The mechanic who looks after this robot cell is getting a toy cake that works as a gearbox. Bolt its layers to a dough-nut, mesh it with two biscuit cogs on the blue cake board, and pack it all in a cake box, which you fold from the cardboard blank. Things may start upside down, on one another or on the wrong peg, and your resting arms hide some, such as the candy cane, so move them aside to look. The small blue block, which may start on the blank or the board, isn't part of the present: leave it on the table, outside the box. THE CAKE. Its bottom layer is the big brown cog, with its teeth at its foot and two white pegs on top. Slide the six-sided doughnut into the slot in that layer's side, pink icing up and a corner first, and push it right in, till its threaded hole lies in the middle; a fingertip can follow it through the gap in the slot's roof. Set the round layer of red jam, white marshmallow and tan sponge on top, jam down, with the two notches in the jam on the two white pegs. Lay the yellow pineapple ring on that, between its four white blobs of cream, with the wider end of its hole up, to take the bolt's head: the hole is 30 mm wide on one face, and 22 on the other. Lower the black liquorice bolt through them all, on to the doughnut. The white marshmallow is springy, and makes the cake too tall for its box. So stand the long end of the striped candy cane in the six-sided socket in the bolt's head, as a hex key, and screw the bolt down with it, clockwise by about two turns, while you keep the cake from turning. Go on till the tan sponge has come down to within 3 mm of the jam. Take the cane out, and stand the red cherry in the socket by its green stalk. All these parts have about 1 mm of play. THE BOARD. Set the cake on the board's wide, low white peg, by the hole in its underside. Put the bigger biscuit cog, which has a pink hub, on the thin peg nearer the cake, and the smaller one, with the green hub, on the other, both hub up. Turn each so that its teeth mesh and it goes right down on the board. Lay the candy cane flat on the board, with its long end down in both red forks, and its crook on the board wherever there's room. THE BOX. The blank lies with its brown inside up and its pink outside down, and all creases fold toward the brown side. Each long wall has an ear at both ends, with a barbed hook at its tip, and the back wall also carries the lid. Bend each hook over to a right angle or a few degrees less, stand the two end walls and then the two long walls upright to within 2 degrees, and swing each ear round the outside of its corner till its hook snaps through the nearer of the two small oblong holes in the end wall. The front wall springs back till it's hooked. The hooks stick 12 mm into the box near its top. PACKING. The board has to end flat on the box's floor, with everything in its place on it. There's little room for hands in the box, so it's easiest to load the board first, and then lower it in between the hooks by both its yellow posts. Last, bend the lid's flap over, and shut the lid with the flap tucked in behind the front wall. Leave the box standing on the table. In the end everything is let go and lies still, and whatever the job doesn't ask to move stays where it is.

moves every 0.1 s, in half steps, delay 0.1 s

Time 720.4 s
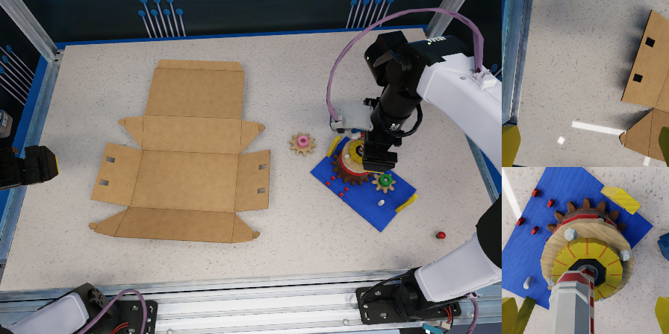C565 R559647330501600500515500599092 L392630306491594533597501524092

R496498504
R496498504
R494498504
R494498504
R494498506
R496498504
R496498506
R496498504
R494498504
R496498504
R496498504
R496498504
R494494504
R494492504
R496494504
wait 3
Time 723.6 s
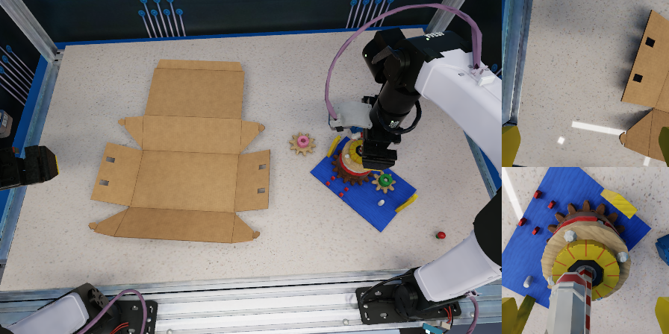C565 R558646330501600499514500599083 L392630306491594533597501524092

R498500498502502502460
R498502498502502502460
R498500498502502502460
R498500498502502502475
R498500498502502502490
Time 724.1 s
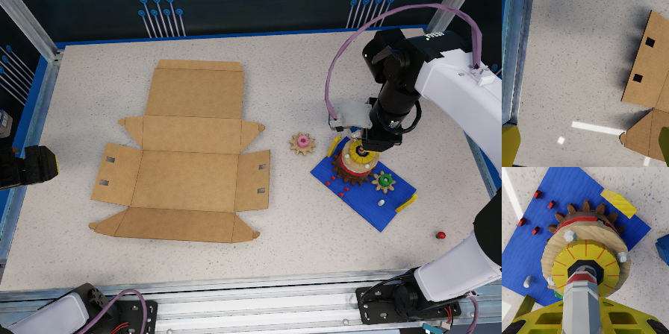C565 R558646330501600499514500599011 L392630306491594533597501524092

R498500498502502502491
R498502498502502502491
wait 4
R498506498
R498518498
R496530500
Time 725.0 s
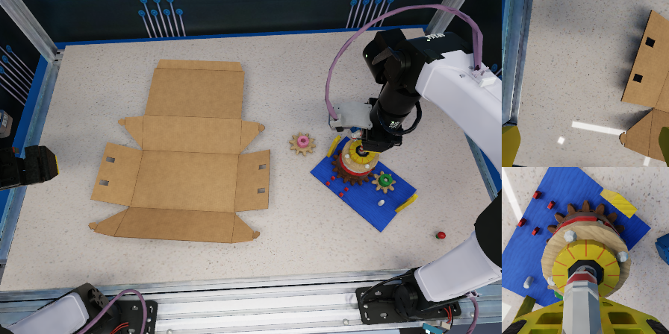C565 R558646330500600500515499599010 L392630306491594533597501524092

R496536500
R496540500
R496542502
R496546500492546500491
R498548498490592503491
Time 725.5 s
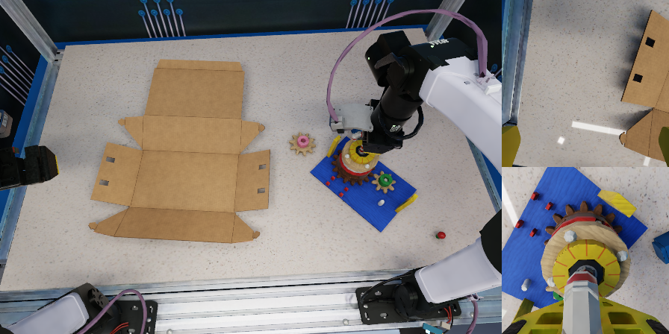C565 R558646330500600504517496599010 L392630306491594533597501524092

R498550500490628503491
R498552500490646503491
R498554502490656503491
R498554502490662503491
R498554502490664503491
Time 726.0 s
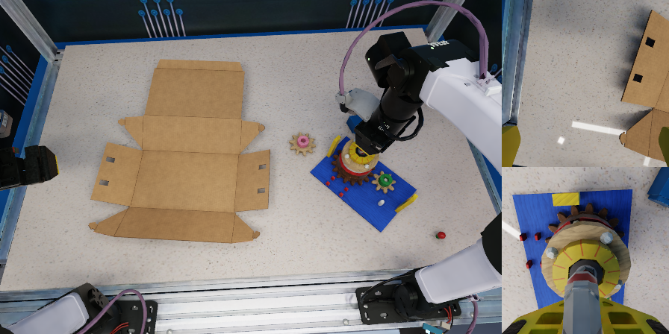C565 R558647330499600504579498561010 L392630306491594533597501524092

R498556502488666505491
R498556502488666505491
R498556502488666505491
R500558502488666505491
R500556502488666505491
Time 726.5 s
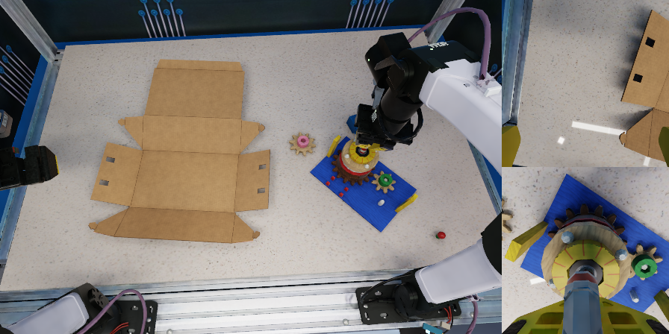C565 R558647330499600505595502468010 L392630306491594533597501524092

R500556502488668503491
R500556502488668505491
R500558502488668505491
R500558502488668505491
R500558502488624503491
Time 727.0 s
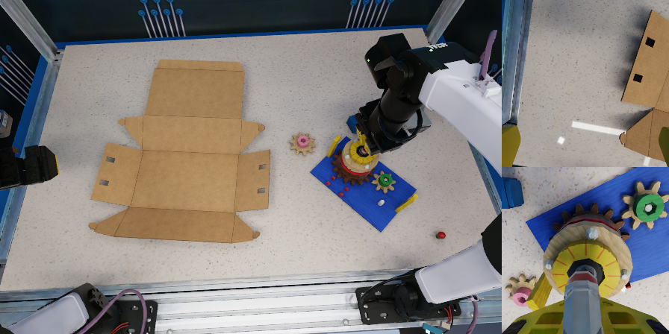C565 R558647330499600505526505404010 L392630306491594533597501524092

R498558502488580501491
R498558500488542501491
R498558500490524501491
R500500500500500500491
R500500500500500500491
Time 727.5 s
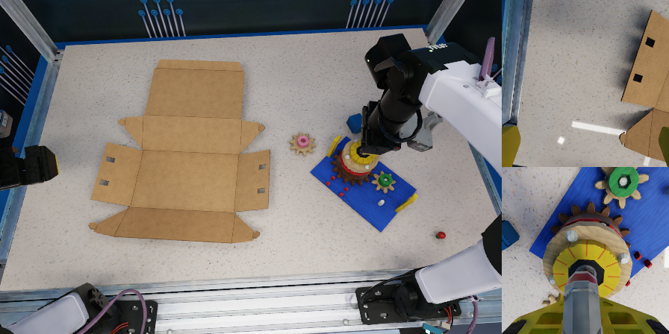C565 R558648330500600506487505401010 L392630306491594533597501524092

R500504500
R500504500
R500504500
R500504500
R500504502
R500504500
R500504500
R500504500
R500504502
R500504500
R500504500492498498540
R500504500486496497540
R502504500486490497540
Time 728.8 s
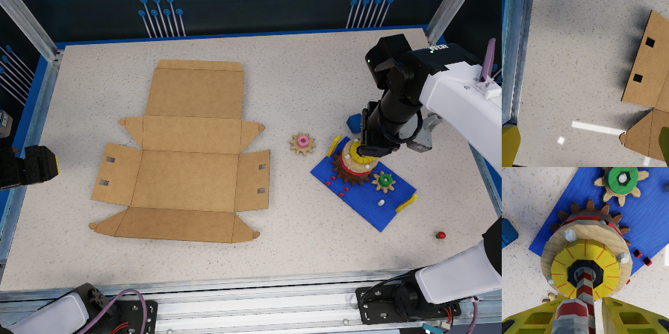C565 R558648330498600506487505401021 L392630306491594533597501524092

R504500500490484497540
R506496498492472496539
R506494498494460496520
R506494500496440496500
R506494500496424496500
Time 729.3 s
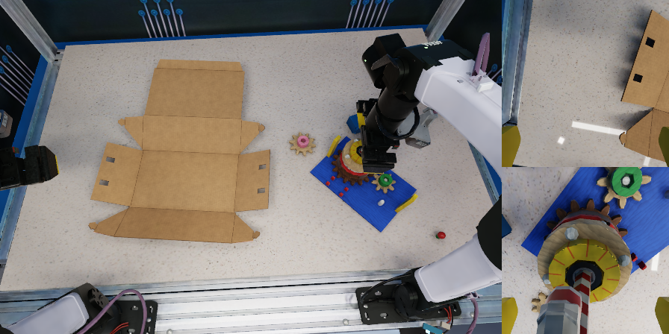C565 R557649330499600501499501400092 L392630306491594533597501524092

R506494502496394494500
R506494502498370494500
R506494502498352494500
R506496502498344494500
R506494502498338494500
